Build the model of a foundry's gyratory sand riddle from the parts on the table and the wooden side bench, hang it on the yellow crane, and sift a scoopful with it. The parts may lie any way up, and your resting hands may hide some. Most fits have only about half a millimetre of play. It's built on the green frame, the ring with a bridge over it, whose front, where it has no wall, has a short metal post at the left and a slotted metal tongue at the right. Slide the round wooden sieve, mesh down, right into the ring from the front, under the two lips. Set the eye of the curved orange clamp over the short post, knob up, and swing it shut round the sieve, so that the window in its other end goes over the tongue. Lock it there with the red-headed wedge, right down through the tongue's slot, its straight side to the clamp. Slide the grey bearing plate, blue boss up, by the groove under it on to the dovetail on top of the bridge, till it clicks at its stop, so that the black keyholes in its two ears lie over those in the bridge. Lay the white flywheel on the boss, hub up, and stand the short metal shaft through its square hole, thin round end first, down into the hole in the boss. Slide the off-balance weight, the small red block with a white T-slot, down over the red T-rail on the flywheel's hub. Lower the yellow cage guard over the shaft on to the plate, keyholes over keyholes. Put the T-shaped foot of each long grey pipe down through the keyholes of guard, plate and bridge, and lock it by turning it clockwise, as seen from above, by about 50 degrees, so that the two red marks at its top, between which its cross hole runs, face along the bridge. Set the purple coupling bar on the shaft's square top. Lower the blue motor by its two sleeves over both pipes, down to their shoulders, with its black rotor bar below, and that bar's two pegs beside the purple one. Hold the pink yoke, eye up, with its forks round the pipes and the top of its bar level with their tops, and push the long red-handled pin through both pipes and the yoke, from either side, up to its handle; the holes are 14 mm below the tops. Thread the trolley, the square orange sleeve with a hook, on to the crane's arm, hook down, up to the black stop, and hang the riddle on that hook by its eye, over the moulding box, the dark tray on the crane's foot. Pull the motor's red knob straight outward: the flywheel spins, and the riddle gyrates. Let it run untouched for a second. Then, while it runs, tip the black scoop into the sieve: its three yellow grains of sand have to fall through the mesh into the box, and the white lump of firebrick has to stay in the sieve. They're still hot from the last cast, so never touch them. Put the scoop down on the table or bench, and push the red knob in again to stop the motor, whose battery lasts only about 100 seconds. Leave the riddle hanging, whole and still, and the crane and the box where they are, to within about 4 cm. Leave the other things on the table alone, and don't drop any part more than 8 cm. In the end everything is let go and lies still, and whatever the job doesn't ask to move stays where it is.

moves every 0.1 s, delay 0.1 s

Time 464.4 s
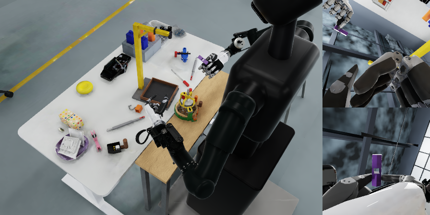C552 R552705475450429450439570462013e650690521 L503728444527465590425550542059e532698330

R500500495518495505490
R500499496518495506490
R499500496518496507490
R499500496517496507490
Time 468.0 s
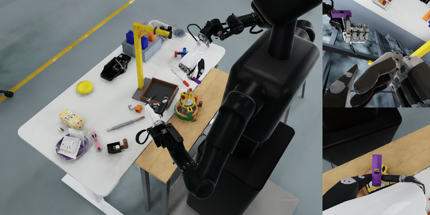C552 R543727468522584450414493450013e621679524 L503728444527465590425550542059e532698330

R491508499511486507490
R490508500511487506490
R492504500507492504490
R493503499505493503490
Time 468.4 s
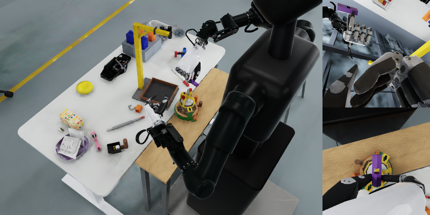C552 R539731468522592468424496435013e614676523 L503728444527465590425550542059e532698330

R494507501506493502490
R493506501505494502490e486488496
R493505501504495502490e488487497
R491502503504496503490
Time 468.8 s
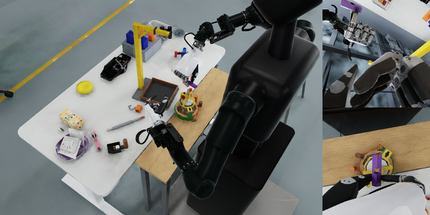C552 R538734469522595477430499429014e610674521 L503728444527465590425550542059e532698330

R494503502503496502490
R495504501502497501490
R497502500
R498503499501499500490e494490498
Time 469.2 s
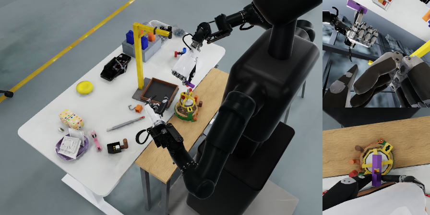C552 R535735471521596481433500426014e607672520 L503728444527465590425550542059e532698330

R498504500502498500490e493488498
R494500501502498502490
R497501499
R499504499
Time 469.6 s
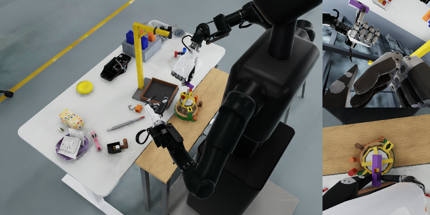C552 R534737471521596483434501425014e605670519 L503728444527465590425550542059e532698330

R500505499
R500506499e496493498
R500505499e495492498
R496500500
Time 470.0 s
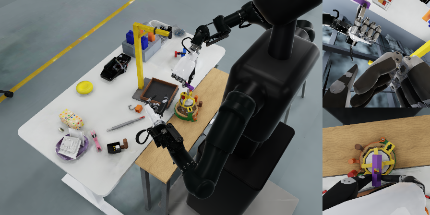C552 R535739471522596483434501425014e604669519 L503728444527465590425550542059e532698330

R499503499
R500504499
R501505499
R500506499e496496498
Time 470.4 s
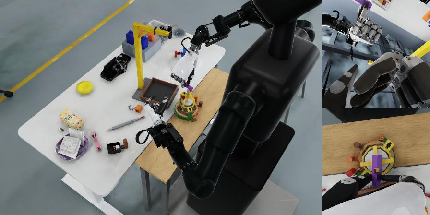C552 R534740471521596483434501425014e604669519 L503728444527465590425550542060e532698330

R500504499e495494498
R498498499
R499499499
hold
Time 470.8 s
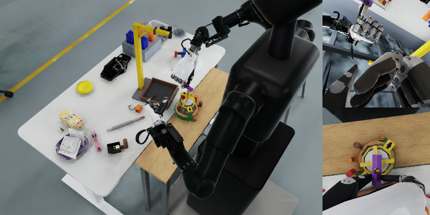C552 R534741471521596483434501425014e603667518 L503728444527465590425550542060e532698330

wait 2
R501500498500502500490
R502500497500504499490
R502500498500503499490
hold
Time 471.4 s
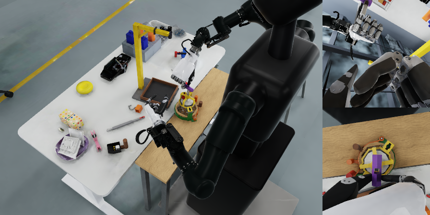C552 R535741470521596483432502426014e603667519 L503728444527465590425550542060e532698330

hold
hold
hold
R500502500
R500504500
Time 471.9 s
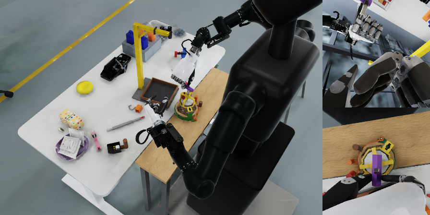C552 R535741470521596483432502427014e603667519 L503728444527465590425550542060e532698330

R500505500
R501506500
R501505500
R500505500
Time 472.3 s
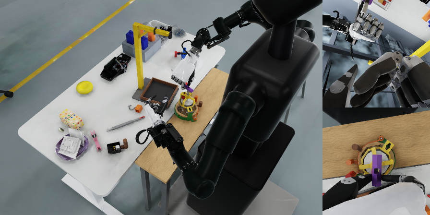C552 R535743470521596483432501427014e603668519 L503728444527465590425550542060e532698330

R500505500
R501506500e496497498
R501506500e496496498
R498501500
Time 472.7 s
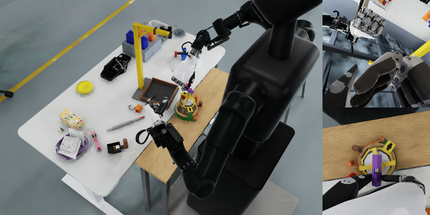C552 R535745470521596482431502427014e603668518 L503728444527465590425550542060e532698330

hold
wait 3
R499500500500500500515
R499500500500500500515
R500500500500500500510
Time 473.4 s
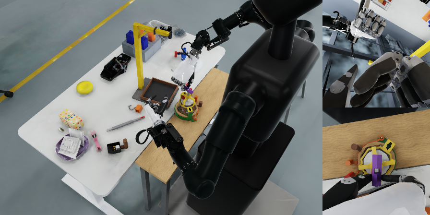C552 R535745470521596483431502427016e602668518 L503728444527465590425550542060e532698330

hold
hold
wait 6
L493495500496503506500
L486489500493507513500
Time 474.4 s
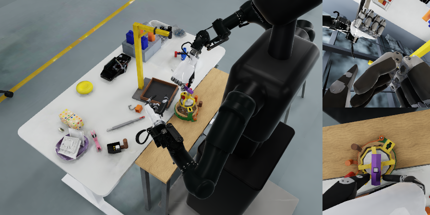C552 R535745470521596483432502427020e602668518 L502728444528466590424550542060e531697330

L482492501492509516494
L482501500492509516494
L483507500491509515494
L483508501491509515500
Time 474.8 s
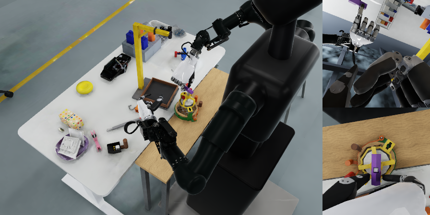C552 R535745470521596483432502427020e602668518 L496727444545484588421538547058e524693332

L482509501491509515495
L482510501492509515500
L482511501492508515494
L483511501492508515500
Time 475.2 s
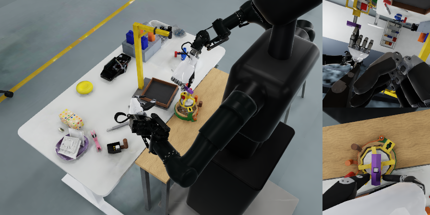C552 R535745470521596483432502427020e602668518 L489732444557507582420527553050e518691337

L484511502492509515495
L483512503492509515500
L483513503492509514494
L484514502492509514500
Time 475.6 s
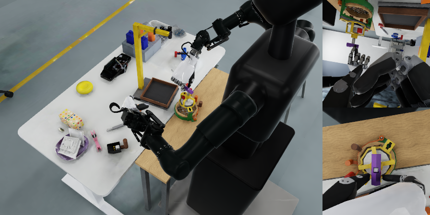C552 R535745470521596483432502427020e602668518 L483738444563531572422517561042e514690342

L484515502492509515495
L485516503492509515500
L485517503492509514500
L485518503491509514500
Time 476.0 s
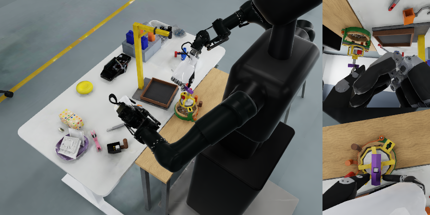C552 R535745470521596483432502427020e602668518 L476745444562553558428508569035e510689348

L484519503491508514500
L485519503492509514500
L485520503492509515500
L485521503492509515500
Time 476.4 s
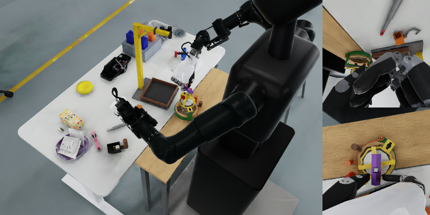C552 R535745470521596483432502427020e602668518 L469753444555572542437504577035e507689355

L485522503492509514500
L485523503492509514500
L485525503492509514500
L487525503493508513500
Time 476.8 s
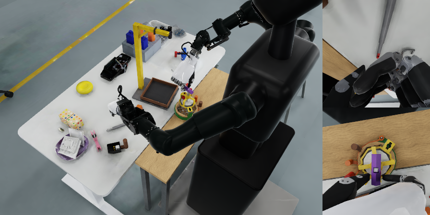C552 R535745470521596483432502427020e602668518 L463763444542587525447501585035e505690362

L492517502495505509500
L495514502497503506500
L494514502497503505500
L495514501497503504500
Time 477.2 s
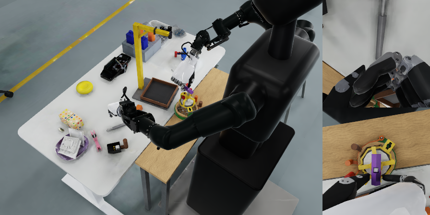C552 R535745470521596483432502427020e602668518 L459770444532593516453501588035e506692367

L496510502498502504500
L497509501498502503500
L498508501499502502500
L498507501499501502500
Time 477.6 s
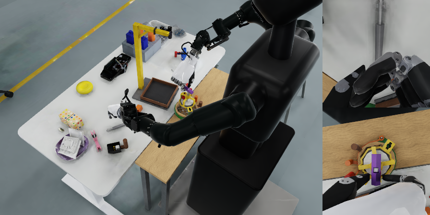C552 R535745470521596483432502427020e602668518 L457775444528595512456502590035e506694371

L498507502499501503500
L498507502499502503500
L498505501
L499502501
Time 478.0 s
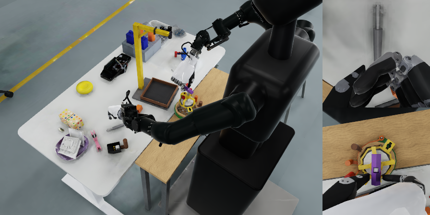C552 R535745470521596483432502427020e602668518 L456778444525596510458501591035e507695373

hold
hold
hold
hold
hold
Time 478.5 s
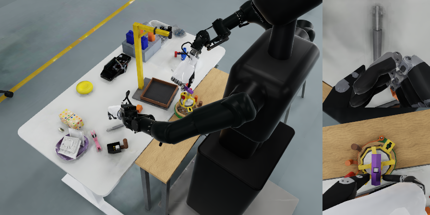C552 R535745470521596483432502427020e602668518 L456778444525596510458501591035e507695374

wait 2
L501502501
L502505501
L502505500
L502507499
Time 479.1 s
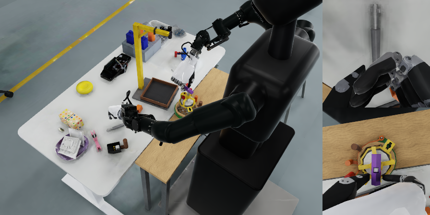C552 R535745470521596483432502427020e602668518 L456779445525596510458501591035e507696375

L502508500
L503506500
L502506499
L502507500
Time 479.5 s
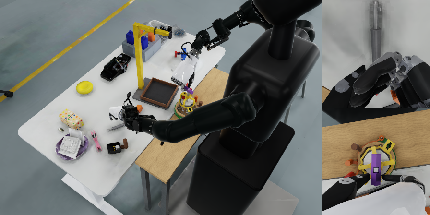C552 R535745470521596483432502427020e602668518 L457781445525596510458501591035e508697376

L502507500
L502506500
L502507499
L502506499
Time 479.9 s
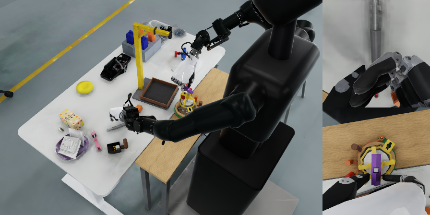C552 R535745470521596483432502427020e602668518 L458783446524596510458501591035e509698378

L501504499
hold
hold
hold
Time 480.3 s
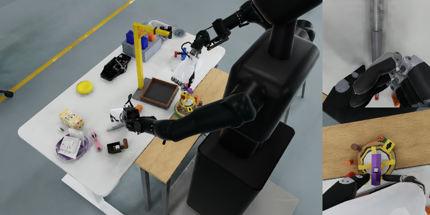C552 R535745470521596483432502427020e602668518 L458784445525596510458501591035e509699378

hold
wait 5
L501500500500500500467
L501500500500500500467
L499500499499500500490
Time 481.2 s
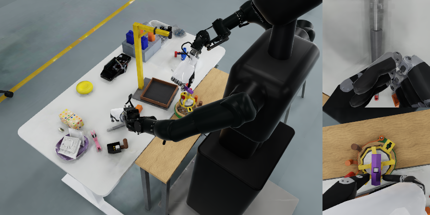C552 R535745470521596483432502427020e602668518 L458785446525596510458501591014e509699378

L498500499499499501490
L499499500500500500490
L501490500
L499480499
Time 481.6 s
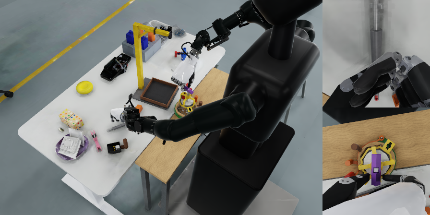C552 R535745470521596483432502427020e602668518 L458784445525596509458502591014e509698377

L499474501
L499473502
L499483502
L499494501
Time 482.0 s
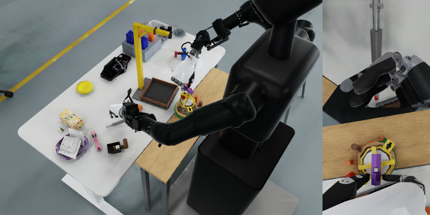C552 R535745470521596483432502427020e602668518 L458775445525596510458502591014e506694372

hold
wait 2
R499493501
R497486502
R495481503
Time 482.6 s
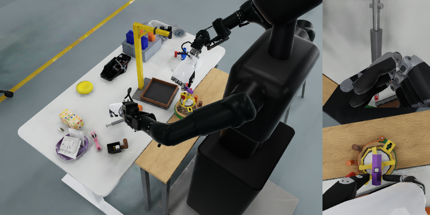C552 R535744470521596482432502427021e602667518 L458775445525596510458502591014e506694371

R495481503
R496481506501500501500
R498481509502501501500
R500486512503502501500
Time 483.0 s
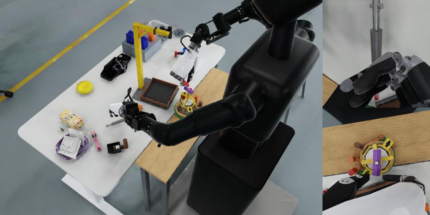C552 R533737472521596483431502427021e603663519 L458775445525596510458502591014e506694371

R501491513504502502500
R502493514505502502500
R503494515505502501500e506485502
R502495511503501501500e504487501
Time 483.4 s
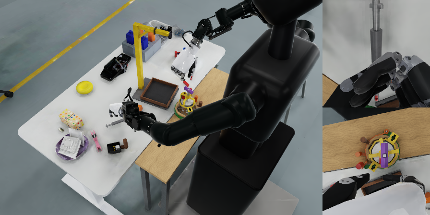C552 R534734477519597488429505429021e606659520 L458775445525596510458502591014e506694371

R500494511503501502500
R502497513504502502500
R503498515505502502500
R503498515504502501500
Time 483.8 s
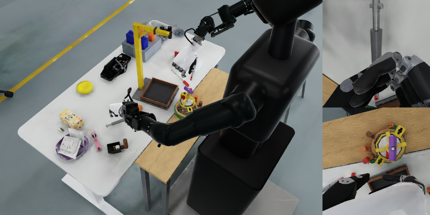C552 R535732482517598493428507431021e608655521 L458775445525596510458502591014e506694371

R503498515504503501500
R503499516505503502500
R503499515505502502500
R501498509
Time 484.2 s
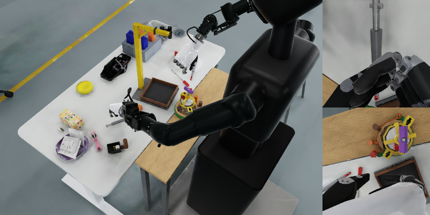C552 R537732488515599498425510434021e611654522 L458775445525596510458502591014e506694371

R501499509503501500500
R503501512504502501500
R503501515504502502500
R504500515504502501500
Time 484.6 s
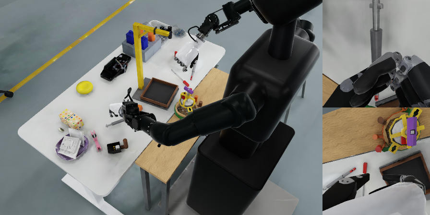C552 R537732492513599503424512436021e613653523 L458775445525596510458502591014e506694371

R503500515504502501500
R503501515505502501500
R503501515505503502500
R502500511503502501500
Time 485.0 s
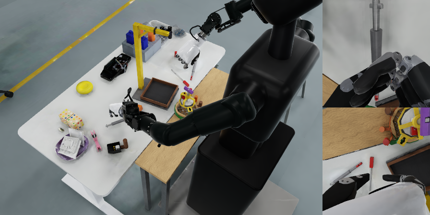C552 R539733498512599508422515439021e615652523 L458775445525596510458502591014e506694371

R503501511503502501500
R502502514504502501500
R503503515504502501500
R503503515505502502500
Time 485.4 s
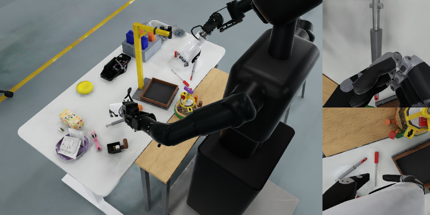C552 R540734503511599513420517442021e618651524 L458775445525596510458502591014e506694371

R504503514504502502500
R504504513504502501500
R504504513504502501500
R504504510503502500500
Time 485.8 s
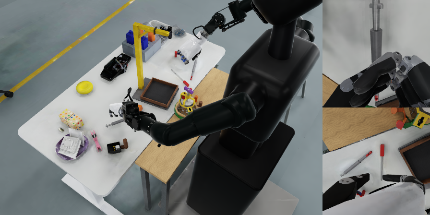C552 R541735509509598519418518445021e620651525 L458775445525596510458502591014e506694371

R503505510502502500500
R502505509503501501500
R502506509503501501500
R503505506
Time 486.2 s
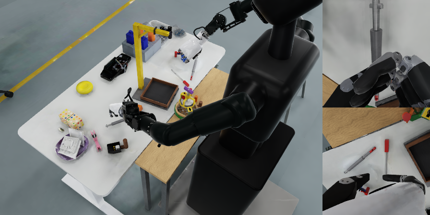C552 R542736513508597523417520448021e620651525 L458775445525596510458502591014e506694371

R503505506501501500500
R502504507502502500500
R501504506
R501504505501501500500
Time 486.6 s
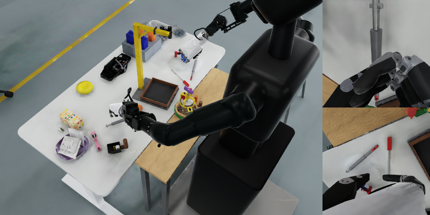C552 R543738515508596525416520450021e621652525 L458775445525596510458502591014e506694371

R501504505502501501500
R502504504
R502504503
R502503504501501500500
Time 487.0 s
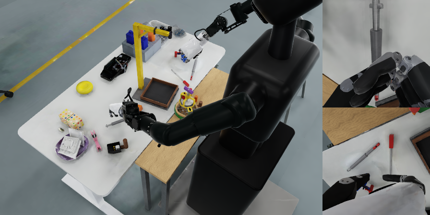C552 R543739517508596527415521451021e621653525 L458775445525596510458502591014e506694371

R501503504
R502503504
R501503504501500500500
R501503504502501500500
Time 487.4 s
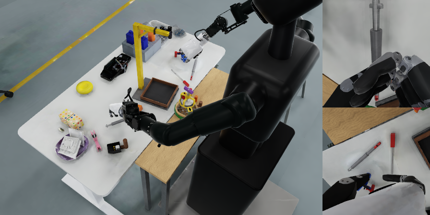C552 R543740518508596528415521452021e622653526 L458775445525596510458502591014e506694371

R501504504
R502504503
R501503503501500500500
R501502502
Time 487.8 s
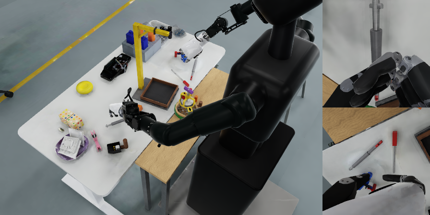C552 R544741520508595530415522453021e622653526 L458775445525596510458502591014e506694371

hold
hold
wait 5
L513486505501498493490
L525473509502496486490
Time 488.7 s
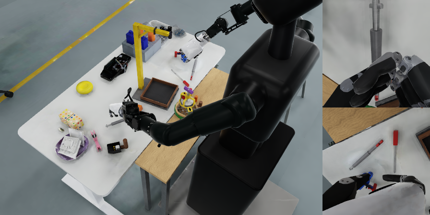C552 R544741520508595530415522453021e622653526 L459774445527596510457503590014e506693371

L529465514504496484490
L530466514503496484490
L531467513503496484490
L531467513503496485490
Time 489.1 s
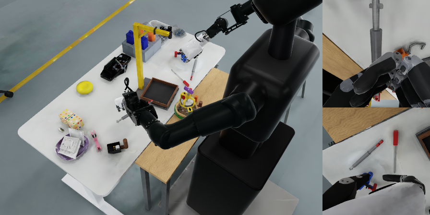C552 R544741520508595530415522453021e622653526 L472761450548586516453510588014e504690367

L530468512503496485490
L531468513503497484490
L530468513503496484490
L530467513503496484490
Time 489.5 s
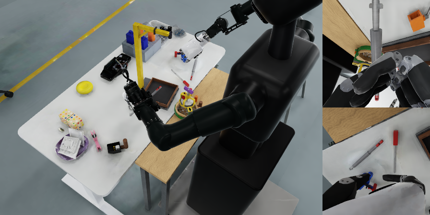C552 R544741520508595530415522453021e622653526 L485749455566571523451519585014e504688365

L531468513503496484490
L532469513503496484490
L533469513503496483490
L533470513502496483490
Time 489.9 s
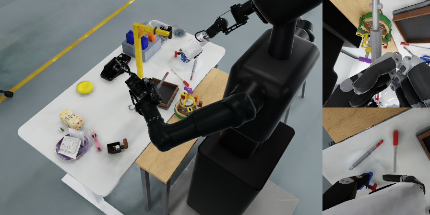C552 R544741520508595530415522453021e622653526 L498735460580552531451528582014e504689366

L532470512502496484490e496492501
L532469512503497484490e494487499
L529470511502496485490
L530471512502496485490
